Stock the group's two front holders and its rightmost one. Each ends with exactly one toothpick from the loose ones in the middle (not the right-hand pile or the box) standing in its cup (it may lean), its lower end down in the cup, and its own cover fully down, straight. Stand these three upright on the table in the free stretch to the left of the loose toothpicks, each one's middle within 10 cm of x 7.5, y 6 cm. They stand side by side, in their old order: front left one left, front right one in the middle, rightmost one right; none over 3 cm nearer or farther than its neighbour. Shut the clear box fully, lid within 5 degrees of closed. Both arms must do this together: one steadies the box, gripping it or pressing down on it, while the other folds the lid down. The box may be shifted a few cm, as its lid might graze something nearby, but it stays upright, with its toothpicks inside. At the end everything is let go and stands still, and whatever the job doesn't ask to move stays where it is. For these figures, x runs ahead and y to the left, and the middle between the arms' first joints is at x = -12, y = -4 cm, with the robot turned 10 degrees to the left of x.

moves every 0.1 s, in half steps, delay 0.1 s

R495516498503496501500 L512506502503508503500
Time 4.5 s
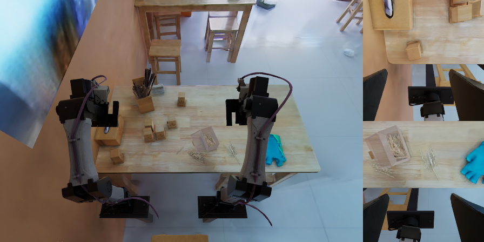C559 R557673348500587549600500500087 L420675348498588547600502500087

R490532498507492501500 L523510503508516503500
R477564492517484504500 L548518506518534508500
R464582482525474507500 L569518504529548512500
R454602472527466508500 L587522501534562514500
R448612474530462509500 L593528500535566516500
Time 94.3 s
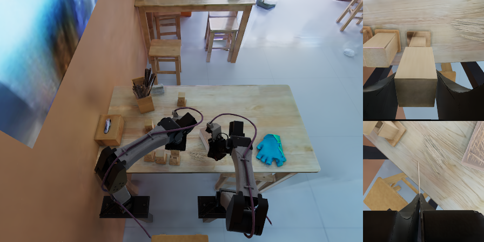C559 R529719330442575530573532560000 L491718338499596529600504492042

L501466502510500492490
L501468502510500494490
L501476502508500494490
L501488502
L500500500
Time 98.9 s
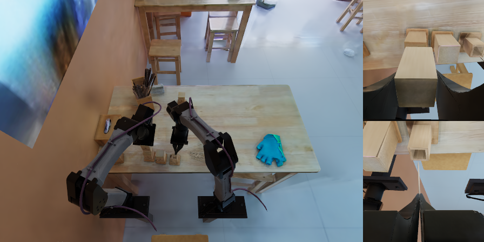C559 R490719333484596478598512482000 L456711342503594534600500492042

hold
hold
hold
R500504500
R499508503
R498516505
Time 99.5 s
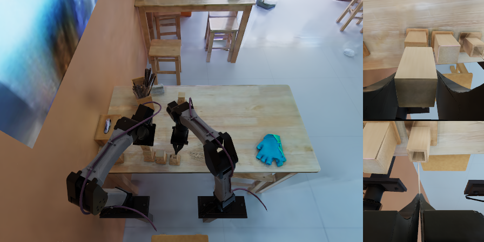C559 R490720333484596478598512482000 L456711342503594534600500492042

R497522508
R498532510
R497536508
R497540508
R497540508
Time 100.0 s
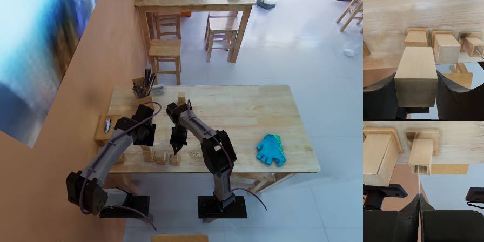C559 R489726336484596479598513482000 L456711342503594534600500492042

R498534505
R499526503
R501514502
R503506501
hold
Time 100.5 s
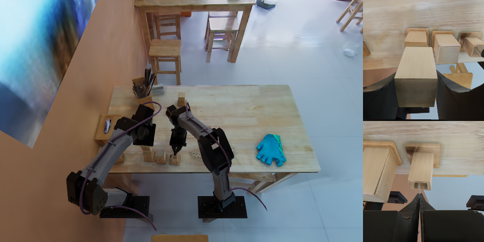C559 R489731336484596478598512482000 L456711342503594534600500492042

hold
hold
R500500500500500500514
R500502500500500500510
R500500500500500500507
hold
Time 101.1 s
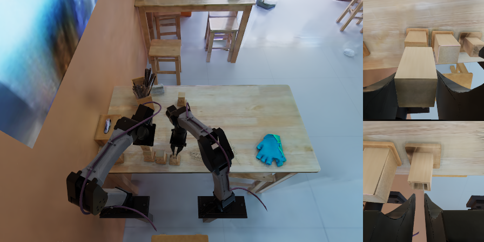C559 R489731336484596478598512482011 L456711342503594534600500492042

hold
hold
hold
R500496500500500500510
R500494500500500500510
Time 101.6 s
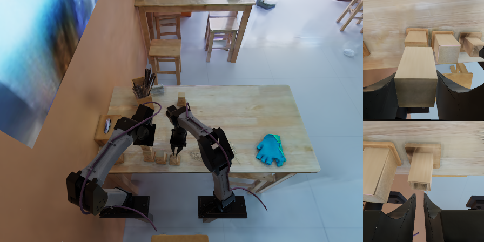C559 R489731336484596478598512482014 L456711342503594534600500492042

R503474501500500500506
R505454502
R528436510508500499500
R548428521517500499500
R594430522526500494500 L517502499
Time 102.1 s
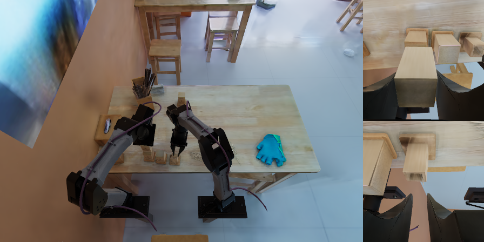C559 R493727335488596474598507481020 L456711342503594534600500492042

R623430525536500492500 L535502496
R648440516538498488500 L573506489
R661454507535496481500 L607510486
R658462506533492480500 L627514488
R653466503532492478500 L637508495504490500490
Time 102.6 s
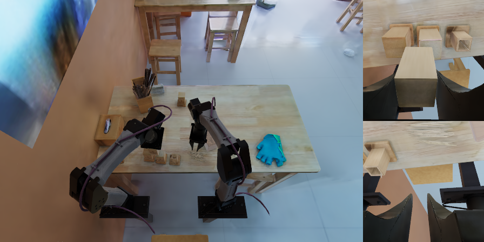C559 R520717338494600493597504478020 L471714337504595531599500487042

R621470504527490482500 L618510503508488499490
R590474504522490484500 L597518505508486499490
R551482503513490490500 L564528512508486499490
R529486501508492494500 L546534518507490497490
R513488499508494499500 L528530516507492497490
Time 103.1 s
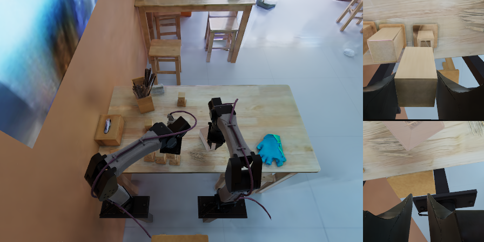C559 R536715339502600503598499481020 L488719335504595532600499490042

R508488499508496499500 L516534506
R508486499508498499500 L509530501500498506490
R506486500508498499500 L509522501500500506490
R504488500506500500500 L508516503
R503494501 L508514503
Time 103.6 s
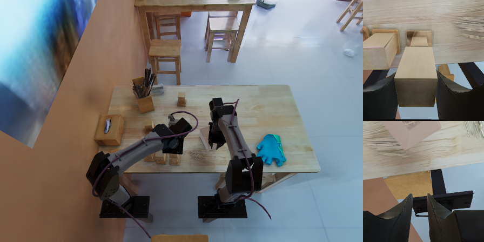C559 R537714338502600506598499482020 L489721336504594533600498492042

L508514503
L508514503
L506512504
L503506503
hold
